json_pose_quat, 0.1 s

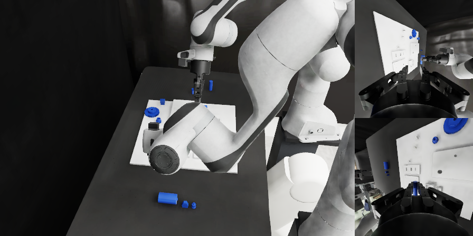R 413 -181 139, -1 53 -85, 1 -85 -53, 13. L 436 47 194, -2 -86 -51, 2 -51 86, 37. Camera 345 798 880, 11 -76 -64, -99 -15 0
{"right": {"position": [0.413, -0.181, 0.139], "rotation": [0.278, -0.961, -0.007, 0.001], "gripper": 0.013}, "left": {"position": [0.436, 0.047, 0.194], "rotation": [0.495, 0.869, 0.005, -0.015], "gripper": 0.037}}

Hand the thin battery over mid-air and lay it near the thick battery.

{"right": {"position": [0.439, -0.140, 0.140], "rotation": [0.350, -0.937, -0.012, 0.000], "gripper": 0.000}, "left": {"position": [0.446, 0.021, 0.182], "rotation": [0.502, 0.865, 0.002, -0.002]}}
